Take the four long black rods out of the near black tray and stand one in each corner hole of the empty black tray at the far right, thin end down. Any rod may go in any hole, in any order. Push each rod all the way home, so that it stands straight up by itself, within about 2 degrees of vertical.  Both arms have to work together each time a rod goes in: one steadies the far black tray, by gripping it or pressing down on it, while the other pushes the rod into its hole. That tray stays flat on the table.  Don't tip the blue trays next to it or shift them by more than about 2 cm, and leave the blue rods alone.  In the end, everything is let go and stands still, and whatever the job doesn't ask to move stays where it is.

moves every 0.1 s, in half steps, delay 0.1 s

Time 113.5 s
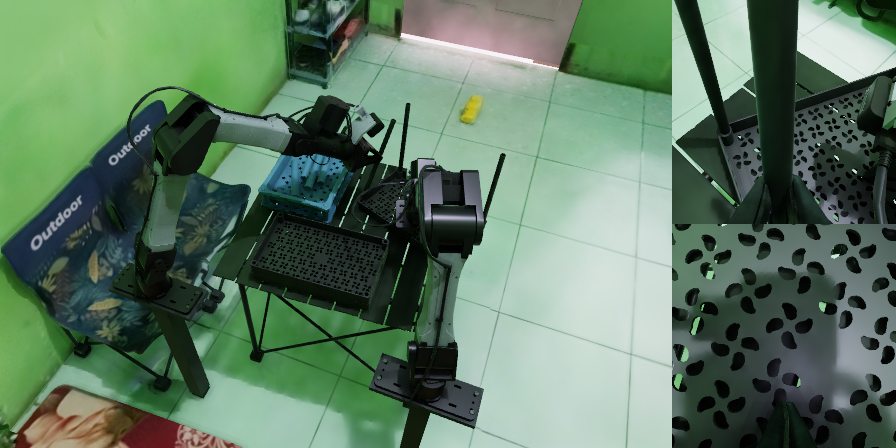C549 R548762476501586550600501497000 L526726496581550531539493408011

R503512486492502499500 L467510479520502471491
R503512486492502499500 L470512478519500473491
R503512486492502499500 L470514478518500475491
R503512486492502499500 L473516481517500479491
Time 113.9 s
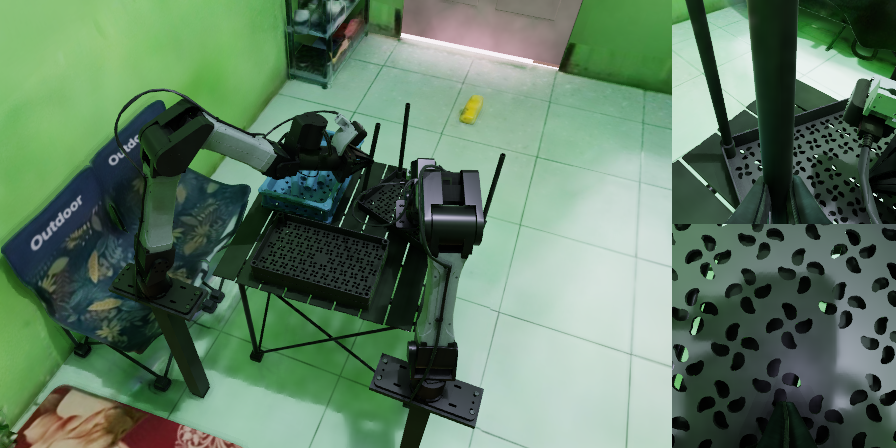C549 R548762476500586550600501498000 L520726492588531536539497408011

R503512486492502499500 L476516484514500482491
R505512487492502499500 L483514489511500487491
R505512487492502499500 L490510494511500489491
R505512487493502497500 L494508498507500492491
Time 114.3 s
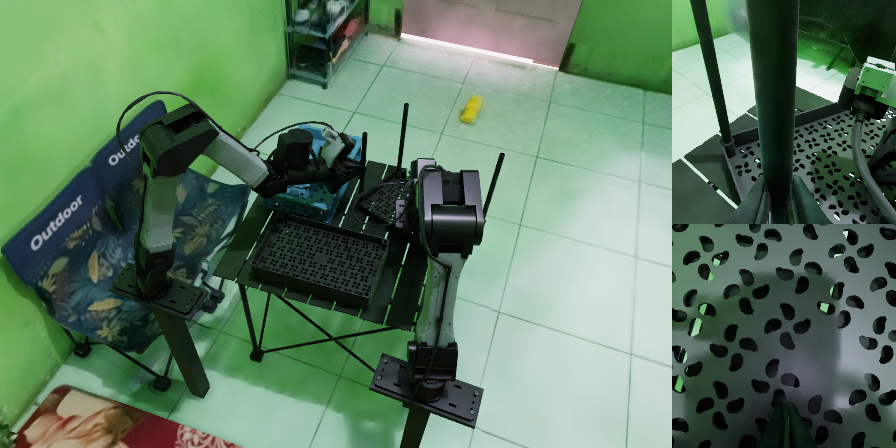C549 R548762476500587550600501498000 L516728490590523537539499408010

R505512487493502497500 L498510499506500496491
R505512487493502497500 L502504501505500498491
R505512487493502497500 L504496501506500496491
R505512487493502497500 L503496503506500496491
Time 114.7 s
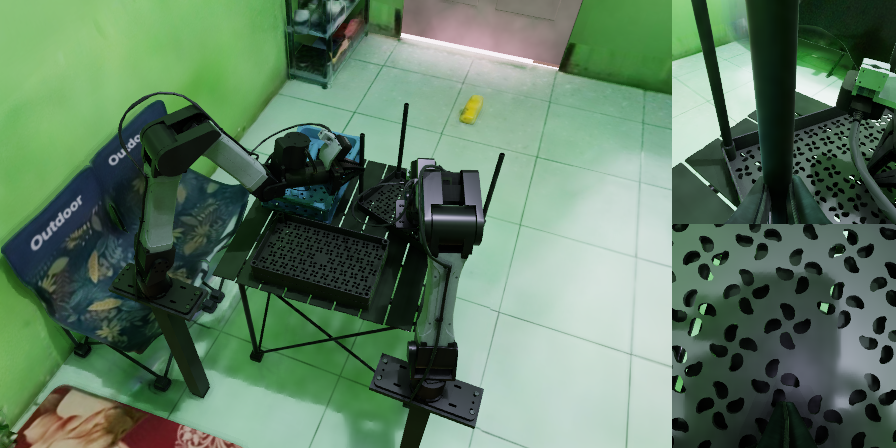C549 R548762476500587550600501498000 L516728490590521537538499408010

R505512487493502497500 L503496503506500496491
R505512487493502497500 L504496501506500496491
R505512487493502497500 L504498501506500496491
R505512487493502497500 L503496503506500496491
R505512487492502499500 L504496501
R503512486492502499500
